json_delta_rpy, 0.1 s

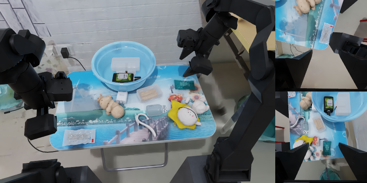R 337 -188 146, 3 40 -92, 99 -11 -1, 85. L 169 232 148, -1 0 -100, -97 -24 1, 73. Camera -97 9 578, 61 -4 -79, -8 -100 -1

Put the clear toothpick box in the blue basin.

{"right": {"position": {"x": 1.1, "y": 4.8, "z": -6.6}, "rotation": {"roll": -0.1, "pitch": 0.1, "yaw": 0.2}}, "left": {"grip": 0.85}}
